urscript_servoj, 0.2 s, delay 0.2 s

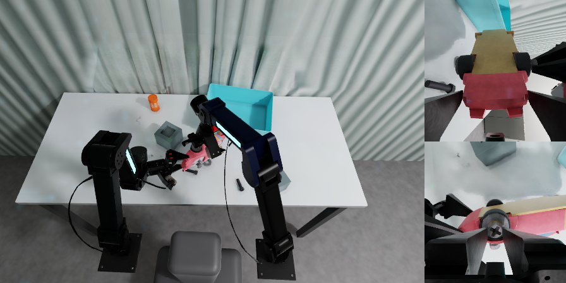R joints 32 124 105 -61 -12 177, 371 26 181, 2 27 -96, 59 -78 -20, 20. L joints -4 122 27 65 59 124, 327 80 120, 38 -89 -24, -4 -28 96, 91. Camera -142 -32 1003, 54 0 -84, 4 -100 2
servoj([0.5670, 2.1720, 1.8373, -1.0617, -0.2154, 3.0959]) # right
rq_move(201) # right
servoj([-0.0683, 2.1264, 0.4784, 1.1389, 1.0376, 2.1624]) # left
rq_move(14) # left

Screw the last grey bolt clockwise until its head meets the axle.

servoj([0.5663, 2.1691, 1.8399, -1.0660, -0.2128, 2.7447]) # right
rq_move(153) # right
servoj([-0.0648, 2.1279, 0.4786, 1.1425, 1.0426, 2.1681]) # left
rq_move(116) # left
